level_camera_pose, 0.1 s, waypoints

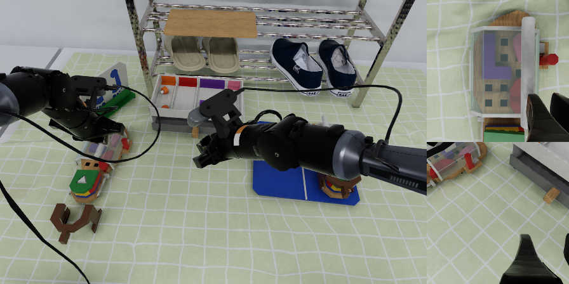R 0 439 365, -48 70 53, 75 0 67, 31. L -243 476 405, 2 94 35, 100 1 -9, 14. Camera 579, 2 77 64, 100 -2 0
R500610341452570553575500567031 L439619351502594535600501491014

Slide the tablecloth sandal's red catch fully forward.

R500610341453570554575499566032 L446622353503596528600500490000
